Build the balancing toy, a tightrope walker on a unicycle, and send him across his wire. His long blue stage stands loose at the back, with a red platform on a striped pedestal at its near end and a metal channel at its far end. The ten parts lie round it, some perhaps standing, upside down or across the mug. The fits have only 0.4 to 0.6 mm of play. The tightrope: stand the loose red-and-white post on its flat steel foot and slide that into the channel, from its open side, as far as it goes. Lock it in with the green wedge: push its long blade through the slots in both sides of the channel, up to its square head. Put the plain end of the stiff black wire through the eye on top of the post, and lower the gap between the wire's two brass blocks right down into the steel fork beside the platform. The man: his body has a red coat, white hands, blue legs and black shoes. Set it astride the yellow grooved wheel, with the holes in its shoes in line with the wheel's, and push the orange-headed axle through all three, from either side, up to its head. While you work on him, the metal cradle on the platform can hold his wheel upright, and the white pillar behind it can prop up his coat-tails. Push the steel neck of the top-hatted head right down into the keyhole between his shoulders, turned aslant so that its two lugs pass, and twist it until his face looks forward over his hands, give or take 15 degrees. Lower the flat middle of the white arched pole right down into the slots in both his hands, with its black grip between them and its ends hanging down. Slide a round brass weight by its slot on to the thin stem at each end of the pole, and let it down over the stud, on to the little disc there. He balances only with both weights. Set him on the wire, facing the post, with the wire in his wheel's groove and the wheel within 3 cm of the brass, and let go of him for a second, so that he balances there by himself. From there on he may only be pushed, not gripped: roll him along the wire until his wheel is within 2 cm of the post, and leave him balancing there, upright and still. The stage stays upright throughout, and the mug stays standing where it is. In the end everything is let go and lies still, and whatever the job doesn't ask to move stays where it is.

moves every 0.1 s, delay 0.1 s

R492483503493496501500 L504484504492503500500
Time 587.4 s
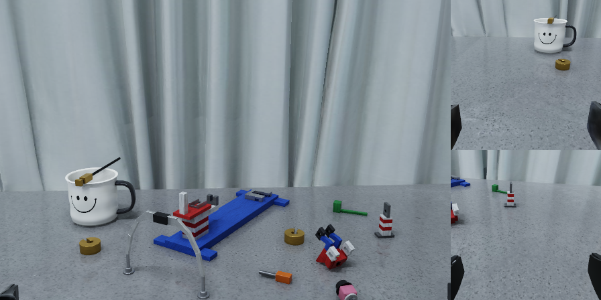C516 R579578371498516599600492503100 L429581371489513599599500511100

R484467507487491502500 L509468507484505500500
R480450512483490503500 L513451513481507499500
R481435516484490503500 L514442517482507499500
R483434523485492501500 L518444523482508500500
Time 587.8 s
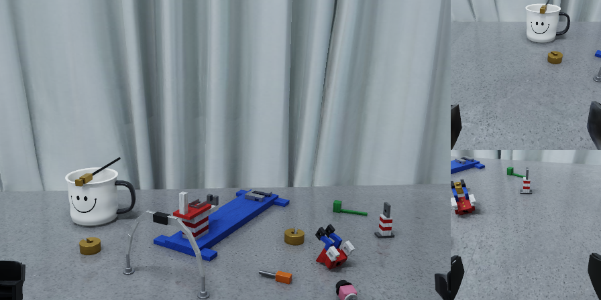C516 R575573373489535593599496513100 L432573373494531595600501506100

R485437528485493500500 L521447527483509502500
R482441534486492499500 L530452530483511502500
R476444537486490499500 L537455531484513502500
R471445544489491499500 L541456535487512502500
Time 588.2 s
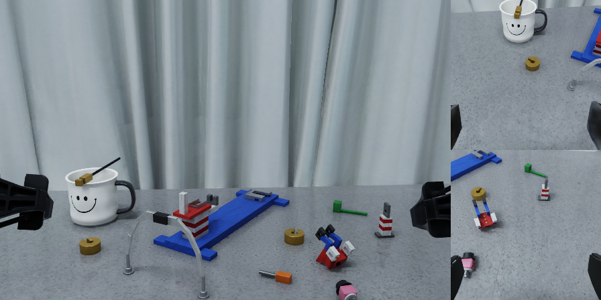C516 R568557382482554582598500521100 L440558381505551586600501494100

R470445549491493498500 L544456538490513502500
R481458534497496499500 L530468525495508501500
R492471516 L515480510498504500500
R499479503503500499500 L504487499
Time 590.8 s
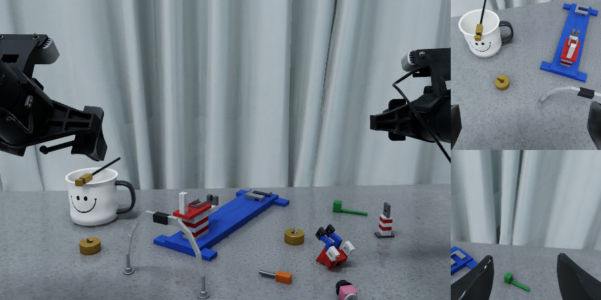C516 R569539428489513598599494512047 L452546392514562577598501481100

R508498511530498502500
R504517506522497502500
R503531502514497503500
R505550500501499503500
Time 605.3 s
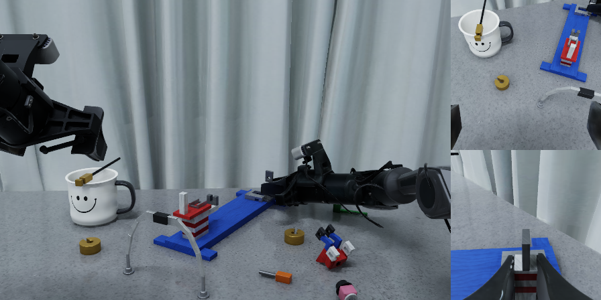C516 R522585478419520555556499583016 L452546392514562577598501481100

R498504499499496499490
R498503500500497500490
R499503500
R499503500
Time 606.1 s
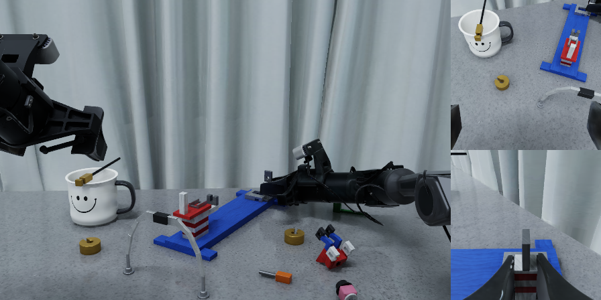C516 R522585478417519552552499585016 L452546392514562577598501481100

R500503500
R500503500
R499503500
R500503500
R500502500
hold
R500502500
R500502500
R500502500
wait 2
R499502501
R498502502498500499490
R496501504
R496501505
R495501507
R493501508
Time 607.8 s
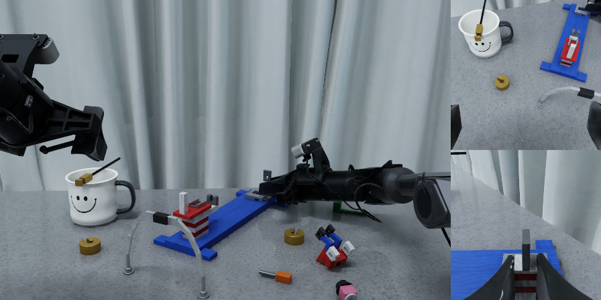C516 R521585479416521551552500586016 L452546392514562577598501481100

R492501508
R493500508
R495501507
R495501507
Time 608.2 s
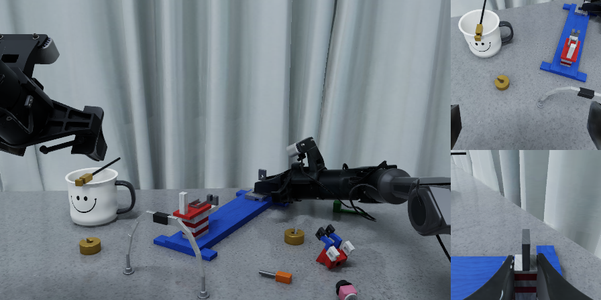C516 R519585480416521550551500586016 L452546392514562577598501481100

R495500507
R494499507501502500490
R494499507
R496499506
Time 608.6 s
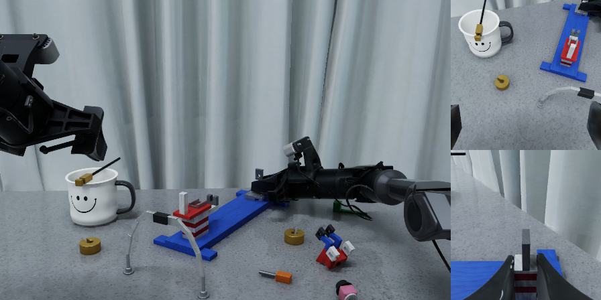C516 R517585481416520550551500586016 L452546392514562577598501481100

R498499505
R499499504
R500499504
R500499504
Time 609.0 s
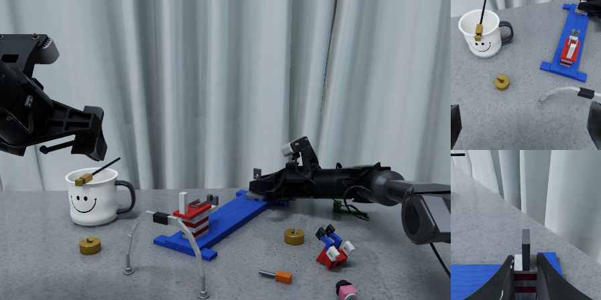C516 R516585482416520550551500586016 L452546392514562577598501481100

R500500504
R500499503
R500499502
R500499502
hold
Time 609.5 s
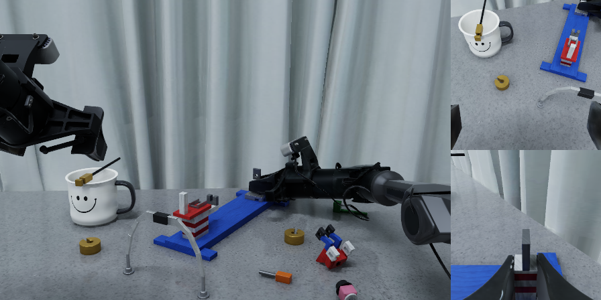C516 R516585482416520550551500586016 L452546392514562577598501481100

hold
R500500501500500500514
R500501500500500500509
R500500500500500500505
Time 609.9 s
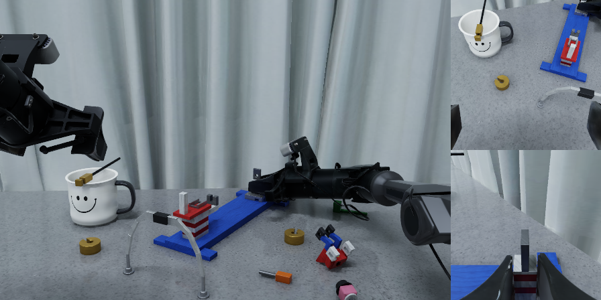C516 R516586482416521550551500586022 L452546392514562577598501481100

R502495499
R502495499
R502495499
R502495499
R502496499
R502496499
R502496500
R501497500
R500497499
R500497499
R500497499
R500497499
R500498500
R500498500
R500497500
R500498500
R500498500
R500498500
R500498500
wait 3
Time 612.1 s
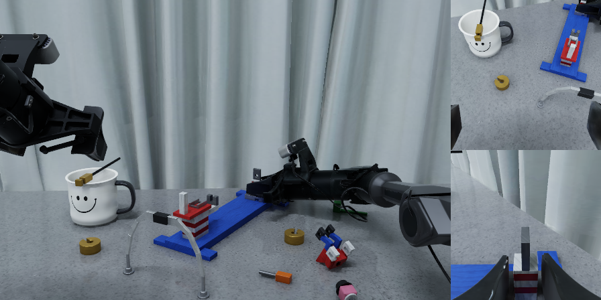C516 R516586482416521550552500586025 L452546392514562577598501481100

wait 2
R512497493
R523493487501500500500
R535484492500507500500
R542476500499513501500
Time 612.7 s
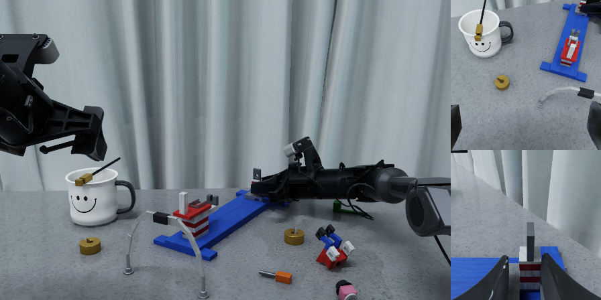C516 R519584479416522550551500586025 L452546392514562577598501481100

R540475511497520502505
R537478518497524502505
R535486519495526502506
R534491518494526502500
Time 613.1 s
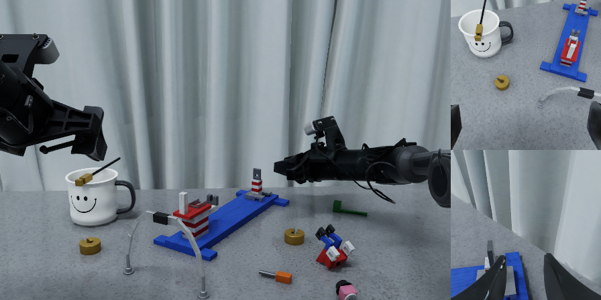C516 R531574482428521566568500574029 L452546392514562577598501481100

R534495515493526503505
R534497512493526503500
R533500507493525502505
R533502504493524502500
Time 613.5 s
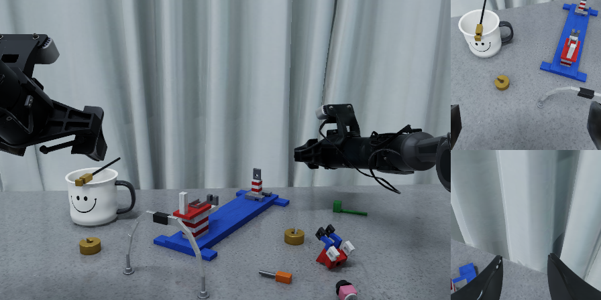C516 R543569487450524583586506550035 L452546392514562577598501481100

R533505500492524501505
R534507498492524501500
R534509494492524500505
R534510492492524500500
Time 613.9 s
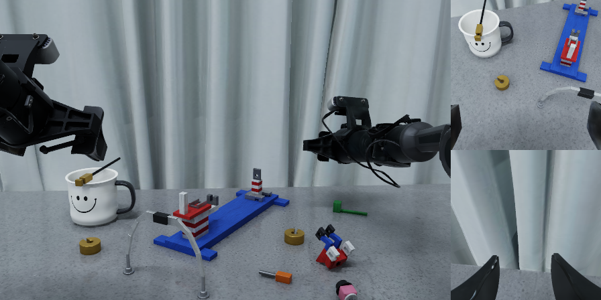C516 R554567487474529592596512523041 L452546392514562577598501481100

R534510488493524499500
R534510486493524498500
R533510483494524497500
R533511481494523495500
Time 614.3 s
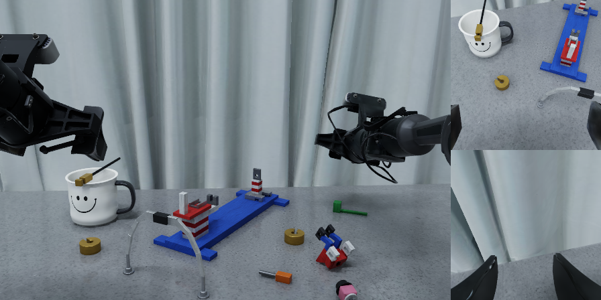C516 R564568482499535594598518494043 L452546392514562577598501481100

R531513476493524495500
R530514473493524494500
R520518467491522492500
R511521462490520491500
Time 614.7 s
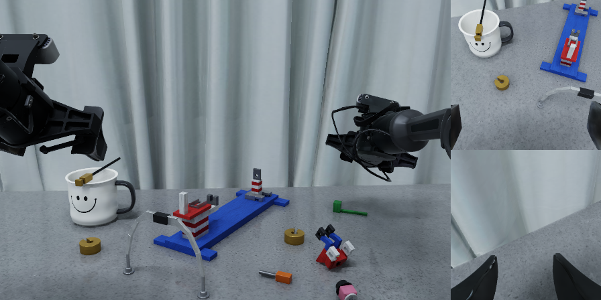C516 R572570474522542588592520467043 L452546392514562577598501481100

R505517472492514490500
R491516483493504489500
R478516490494496488500
R472517492495493487500
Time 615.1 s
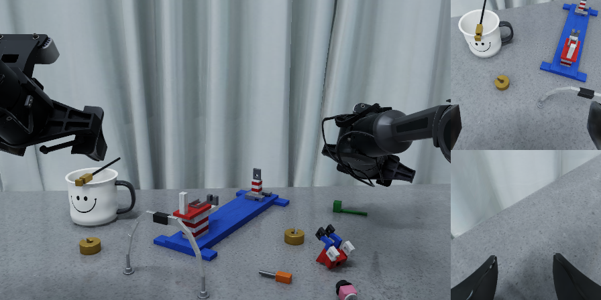C516 R569574465533549580587517453043 L452546392514562577598501481100

R477515495495493487500
R480514497496493487500
R484514499497494487500
R489515500497495486500
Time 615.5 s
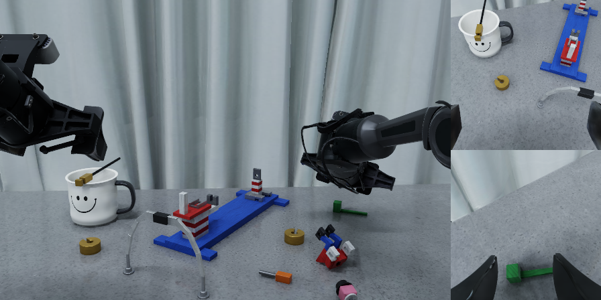C516 R558577462528552581590516459043 L452546392514562577598501481100

R491515501497495486500
R494516501497495486500
R496516502497496486500
R498516502497496486500
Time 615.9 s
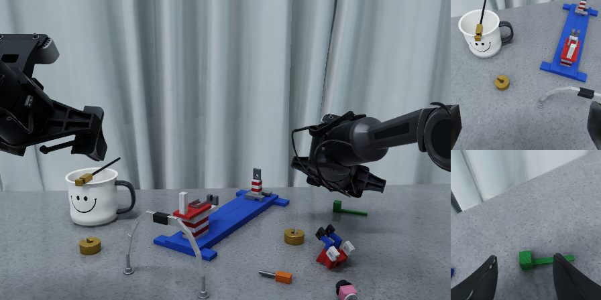C516 R554578461525553581591515462043 L452546392514562577598501481100

R498516502498496486500
R499515502498496486500
R498515502498496486500
R500513503498496486500
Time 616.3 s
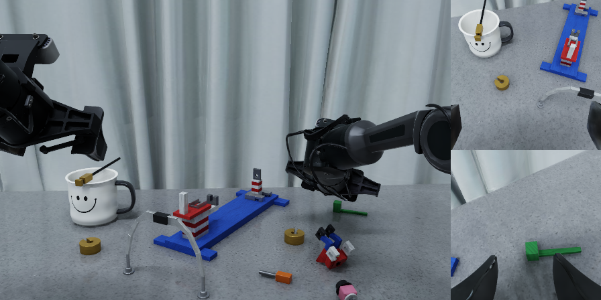C516 R552580460524554581592514463043 L452546392514562577598501481100

R503512504499497486500
R505511504499497486500
R505510504499497486500
R506510504499497486500
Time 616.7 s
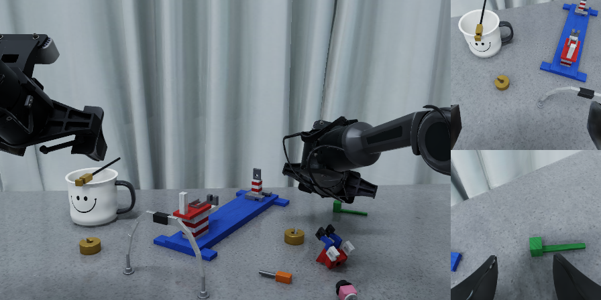C516 R550581460524554581592514464043 L452546392514562577598501481100

R506510504499497486500
R506507504499498488500
R504501503500498490500
R503496503501498493500
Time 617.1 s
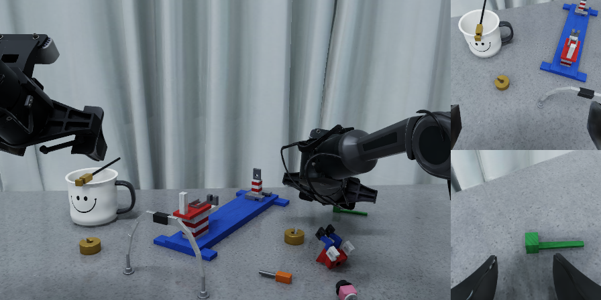C516 R551584460526554580593507465043 L452546392514562577598501481100

R502494503502498495500
R502496502501499497500
R501498500
hold
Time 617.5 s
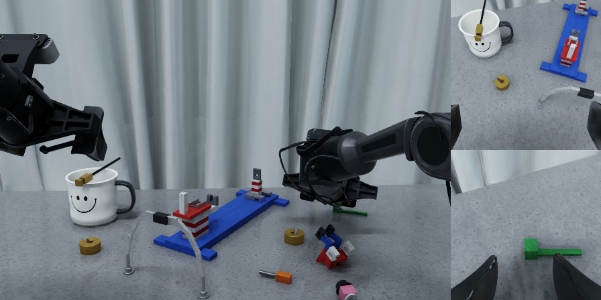C516 R551583461527552581594503467043 L452546392514562577598501481100

hold
R505503507500501500496
R508507513
R508508516
R510506516
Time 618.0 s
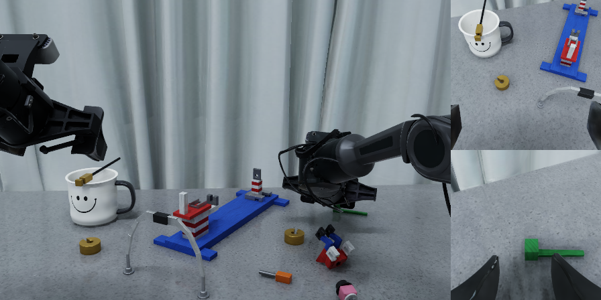C516 R552585462528552581594501466040 L452546392514562577598501481100

R507503515
R504501513
R502499511
R502499510
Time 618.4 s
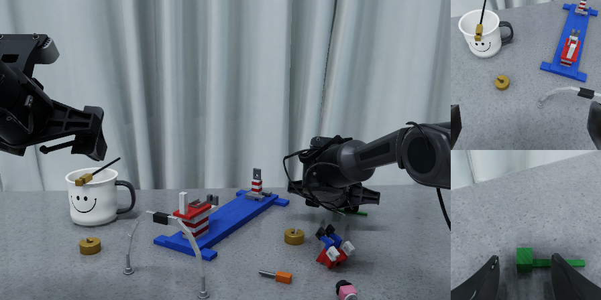C516 R555588466529553580594501465040 L452546392514562577598501481100

R502498511502500501500
R502498511
R502498510
R502496507
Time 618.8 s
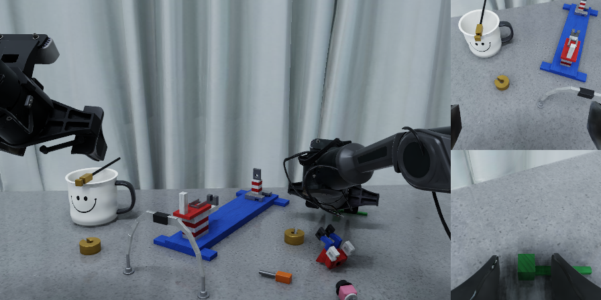C516 R555590468529553580594501465040 L452546392514562577598501481100

R502495506
R501493505
R500493504
R500493504
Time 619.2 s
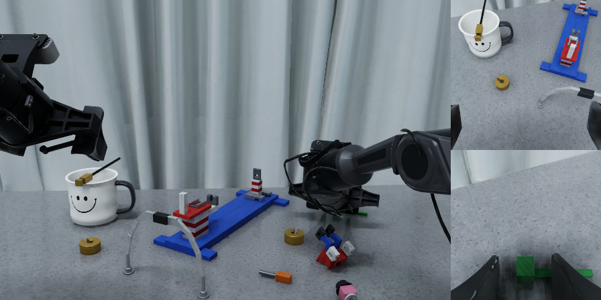C516 R556590469530553580594500465040 L452546392514562577598501481100

R500493504
R500494504
R499496502
R499498501
hold
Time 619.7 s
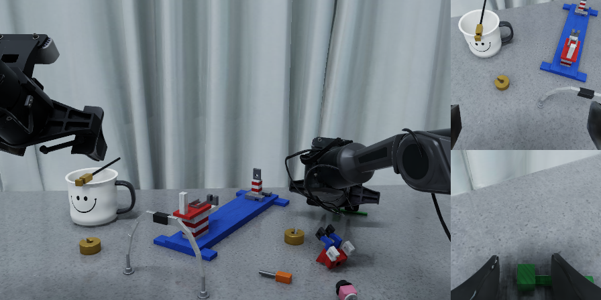C516 R556589470529552580594501465040 L452546392514562577598501481100

hold
hold
hold
R500499500500500500466
R500499500500500500466
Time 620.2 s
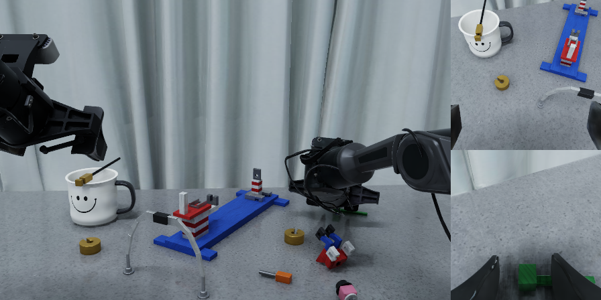C516 R556589470529552581594502466033 L452546392514562577598501481100

R500499500500500500481
hold
R500502499
R500502499
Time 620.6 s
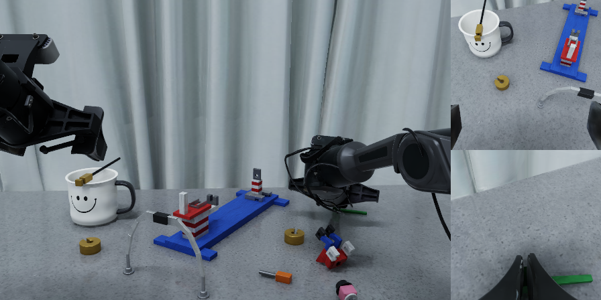C516 R556589470529551581594502466003 L452546392514562577598501481100

R500502499
R501502499
R500502499
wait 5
R500500500500500500536
R500499501500500500536
R500499501500500500521
hold
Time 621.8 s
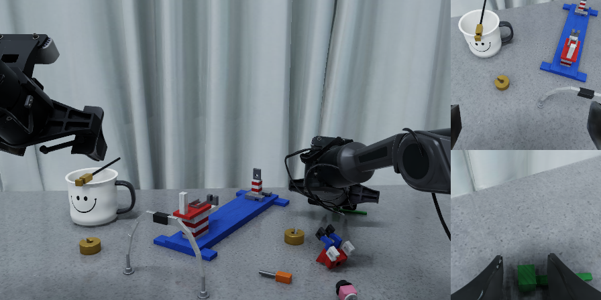C516 R556589470529552581594502466037 L452546392514562577598501481100

hold
R500498501
hold
hold
hold
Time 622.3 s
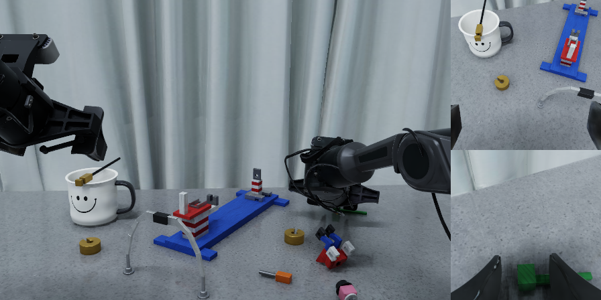C516 R556589470528552581594501466037 L452546392514562577598501481100

R498495493
R497492486501502500500
R496492485
R495490485501501501507
R493490486501500500507
R493491487
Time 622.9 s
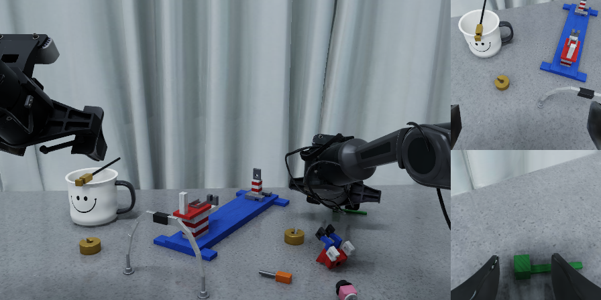C516 R555587466529552580593503464042 L452546392514562577598501481100

R494493488
R495494489
R496495489500500499500
R497495490
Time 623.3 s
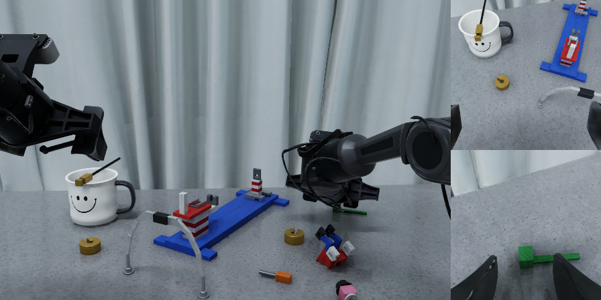C516 R553585463529552581594503465043 L452546392514562577598501481100

R497495490
R498497492
R499499494
R500500495
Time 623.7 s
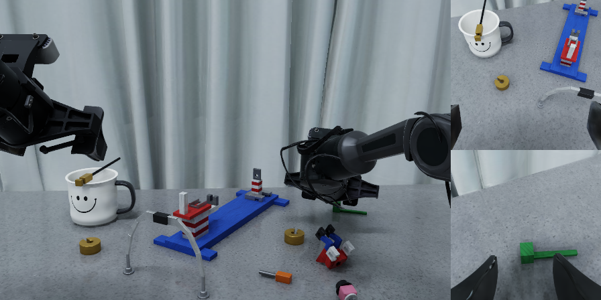C516 R552583462528552581594503466043 L452546392514562577598501481100

R500501496
R500500497
hold
hold
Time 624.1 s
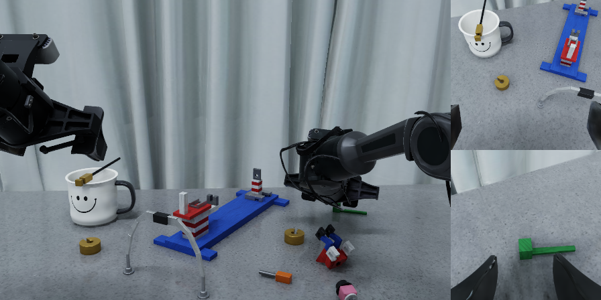C516 R552583460529552580594502465043 L452546392514562577598501481100

hold
hold
hold
hold
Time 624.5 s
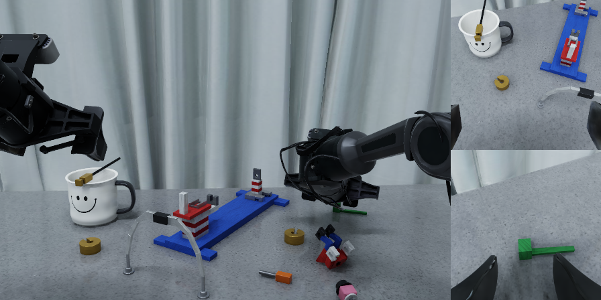C516 R552583460529552581594502465043 L452546392514562577598501481100

R501504509500496500496
R502507516500493500500
R500509520500490500500
R504512519500493499500
R505511517500496500500
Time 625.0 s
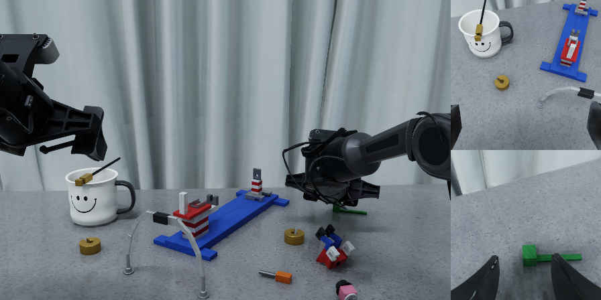C516 R553584464524551582595502470040 L452546392514562577598501481100

R504509514
R503506512
R502505511
R502504511
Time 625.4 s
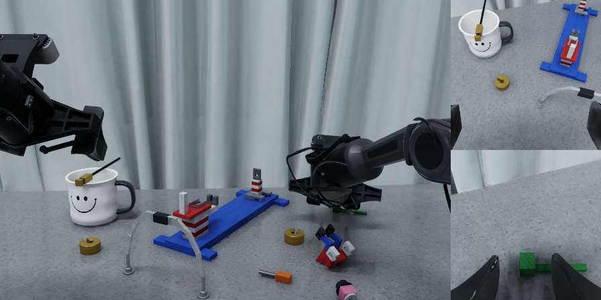C516 R555587467524551583596501472040 L452546392514562577598501481100

R503504511
R503504511500499501500
R502503508
R500502506
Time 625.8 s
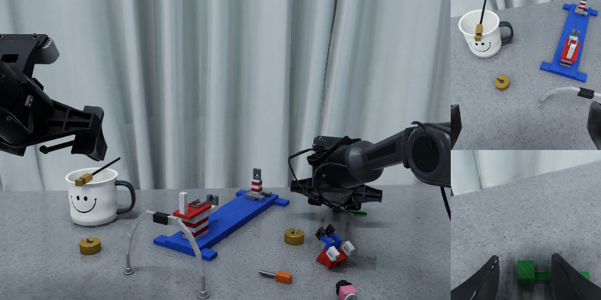C516 R556588469524551583596501472040 L452546392514562577598501481100

R499501505
R499501504
R499501504
R499501504
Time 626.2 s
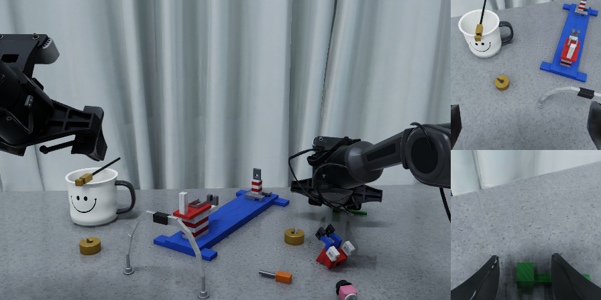C516 R556588469524551583596501472040 L452546392514562577598501481100

R499501503
R499501502
hold
hold
